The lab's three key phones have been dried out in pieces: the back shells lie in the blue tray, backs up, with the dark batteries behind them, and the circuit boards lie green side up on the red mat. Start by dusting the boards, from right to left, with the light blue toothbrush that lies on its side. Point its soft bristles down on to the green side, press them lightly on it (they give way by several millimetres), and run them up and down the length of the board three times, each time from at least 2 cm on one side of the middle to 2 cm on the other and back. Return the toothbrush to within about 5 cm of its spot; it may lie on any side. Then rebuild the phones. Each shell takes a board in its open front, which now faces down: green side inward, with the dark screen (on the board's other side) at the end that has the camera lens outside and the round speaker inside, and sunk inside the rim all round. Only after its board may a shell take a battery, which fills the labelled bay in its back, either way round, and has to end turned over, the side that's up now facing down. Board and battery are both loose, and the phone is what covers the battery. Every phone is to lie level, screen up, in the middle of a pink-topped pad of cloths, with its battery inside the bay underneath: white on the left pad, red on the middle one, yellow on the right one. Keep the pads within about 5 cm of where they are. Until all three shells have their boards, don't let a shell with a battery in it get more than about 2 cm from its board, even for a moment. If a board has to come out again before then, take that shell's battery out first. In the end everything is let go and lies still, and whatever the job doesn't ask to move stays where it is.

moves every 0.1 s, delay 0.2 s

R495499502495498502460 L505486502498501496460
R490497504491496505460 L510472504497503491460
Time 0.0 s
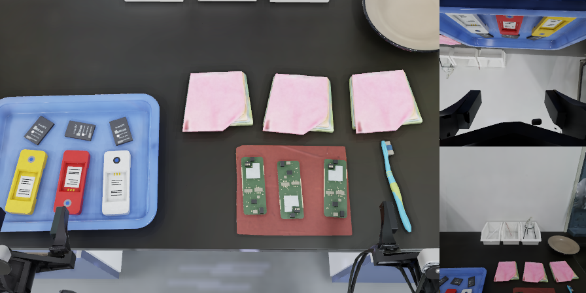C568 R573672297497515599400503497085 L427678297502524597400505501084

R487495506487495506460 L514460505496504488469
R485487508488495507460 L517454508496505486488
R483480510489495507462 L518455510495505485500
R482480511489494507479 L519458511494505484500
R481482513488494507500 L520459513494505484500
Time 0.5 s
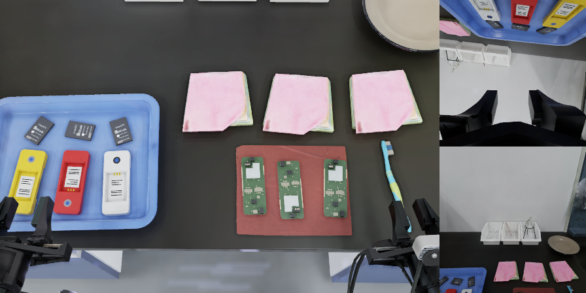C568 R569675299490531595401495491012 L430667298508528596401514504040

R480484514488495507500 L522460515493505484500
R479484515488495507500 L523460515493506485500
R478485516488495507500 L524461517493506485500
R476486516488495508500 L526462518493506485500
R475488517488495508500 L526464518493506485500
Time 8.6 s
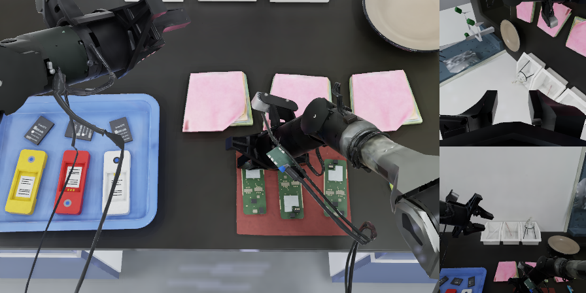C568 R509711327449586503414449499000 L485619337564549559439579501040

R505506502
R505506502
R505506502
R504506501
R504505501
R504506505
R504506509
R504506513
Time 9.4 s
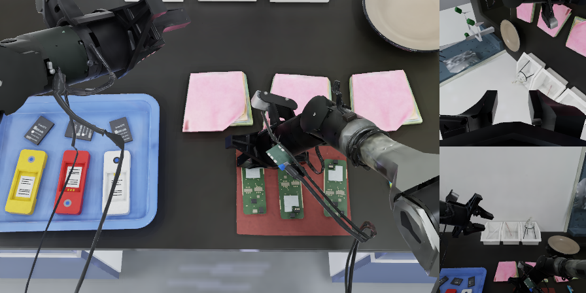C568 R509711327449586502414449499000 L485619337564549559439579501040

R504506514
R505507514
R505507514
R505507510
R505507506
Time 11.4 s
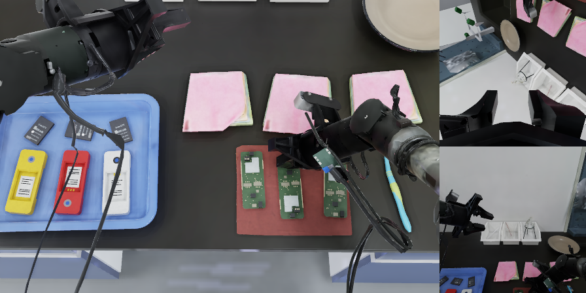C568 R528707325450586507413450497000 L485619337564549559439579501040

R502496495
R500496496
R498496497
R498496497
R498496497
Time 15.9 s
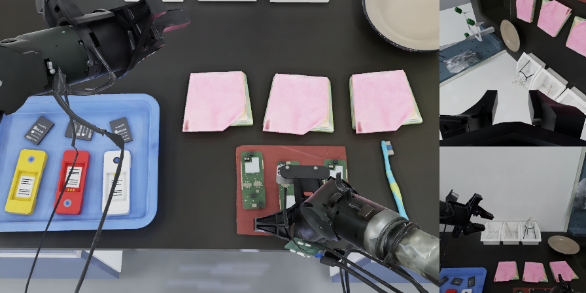C568 R531709294493600506400493500000 L485619337564549559439579501040

R500505500498500499500
R500508500497500498500
R499509500497500497500
R498506501
R497505502498500499500
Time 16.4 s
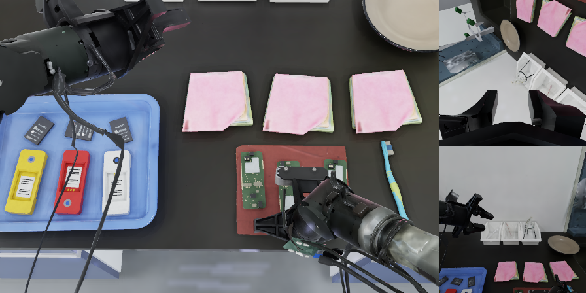C568 R532711293496600504400496500000 L485619337564549559439579501040

R497505503498500499500
R498503503
R498502502499500499500
R498504501
R499504501
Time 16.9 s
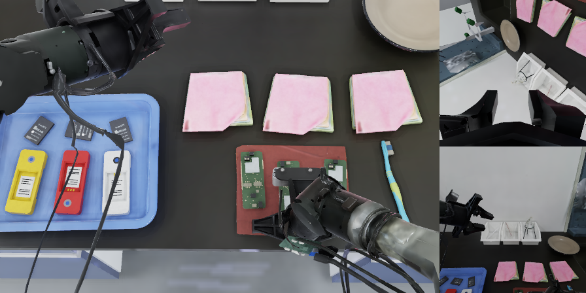C568 R532714293498600501400498500000 L485619337564549559439579501040

R499504501
R498503501
R498503501
R499504501
R499504501
R499504501
R498503501
R498500501
R499498501
R499498507
R499498512
R499498515
R501498516
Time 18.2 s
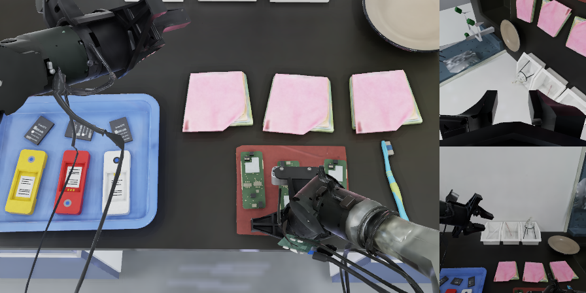C568 R532714294499600501400499501000 L485619337564549559439579501040

R501498517
R502498517
R502498517
R502498516
R502498516
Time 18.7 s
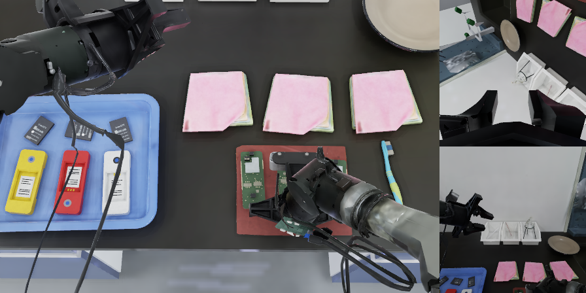C568 R531714300499600501400499501000 L485619337564549559439579501040

R502498517
R502498517
R502498517
R501498512
R501498507
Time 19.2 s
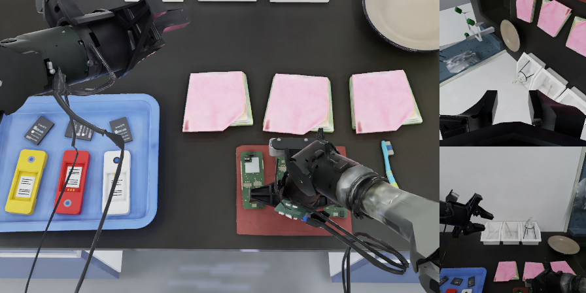C568 R531714307499600500400499501000 L485619337564549559439579501040

R506484493504498502500
R511470482508497505500
R523473476508498505500
R529482477506498504500
R530493482504499502500
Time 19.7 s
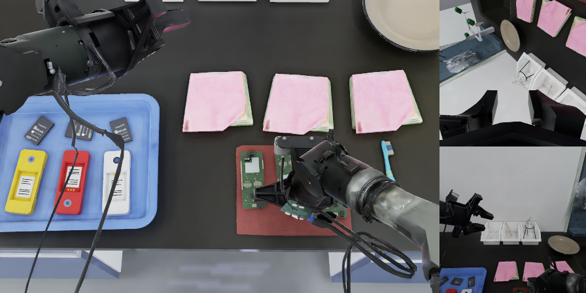C568 R534710305497600504400497500000 L485619337564549559439579501040

R521496489503500501500
R516498492
R514500493
R515501493
R513501493501501501500
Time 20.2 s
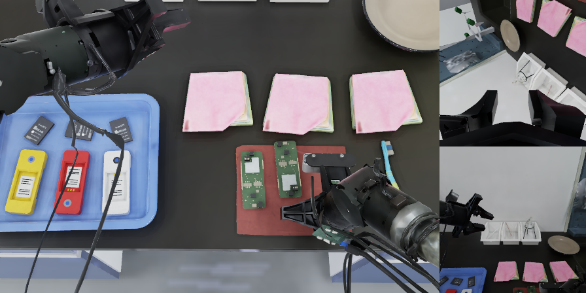C568 R543708298495600508400495499000 L485619337564549559439579501040

R510501494
R508500495
R507500496
R507501496
R507501496
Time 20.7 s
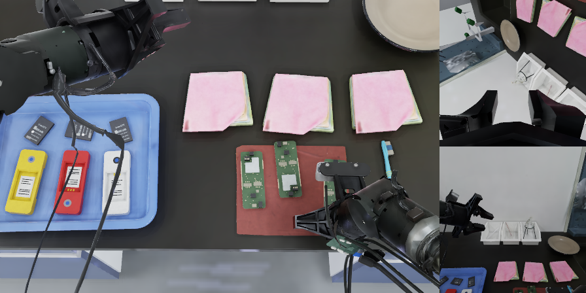C568 R548709295495600508400495500000 L485619337564549559439579501040

R505500497
R503499498
hold
hold
hold
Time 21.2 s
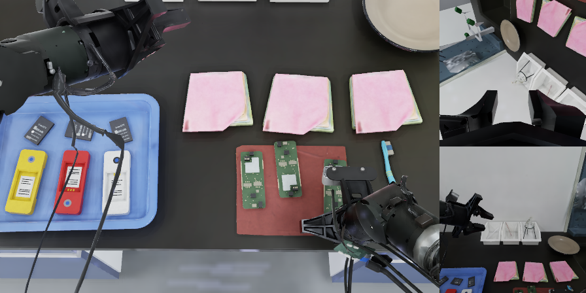C568 R550709294495599509400495499000 L485619337564549559439579501040

hold
hold
hold
hold
hold
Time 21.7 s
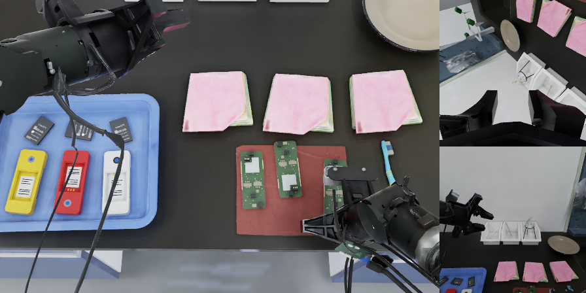C568 R551709294495599509400495499000 L485619337564549559439579501040

R498505500498501499500
R496508500497501498500
R495510500496501497500
R494509501496500497500
R495508502496500497500
R497508503496500497500
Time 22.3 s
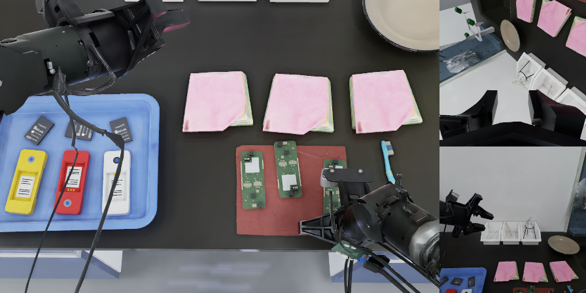C568 R550711293496600506400496501000 L485619337564549559439579501040

R498506502497500498500
R499505502498499498500
R499504502498499498500
R499503502
R499502502
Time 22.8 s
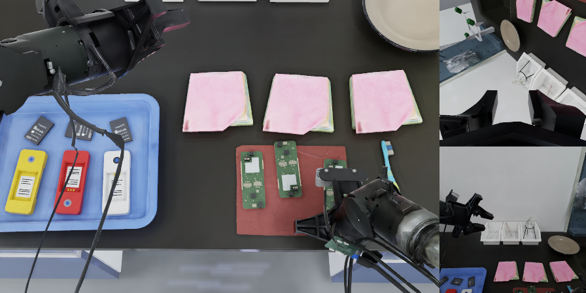C568 R549714293498600501400498501000 L485619337564549559439579501040

R499501502
R499501501
hold
hold
R500500501
R500499500
